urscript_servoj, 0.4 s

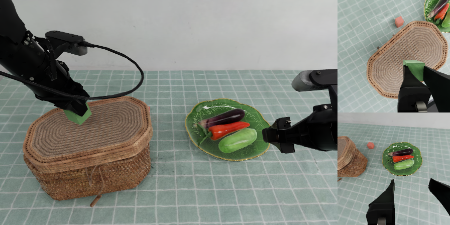R joints 22 65 -48 -4 35 13, 299 -193 208, 64 21 -74, 22 -97 -8, 78. L joints -8 91 -84 -10 68 24, 364 210 214, 29 -20 -93, -49 -87 3, 27. Camera 16 33 517, 74 -2 -68, -2 -100 1
servoj([0.3788, 1.1304, -0.8378, -0.0732, 0.6028, 0.2207]) # right
rq_move(54) # right
servoj([-0.1440, 1.5867, -1.4748, -0.1796, 1.1949, 0.4117]) # left
rq_move(185) # left

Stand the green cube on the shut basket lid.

rq_move(53) # right
servoj([-0.1233, 1.6255, -1.4290, -0.2058, 1.1505, 0.4403]) # left
rq_move(211) # left
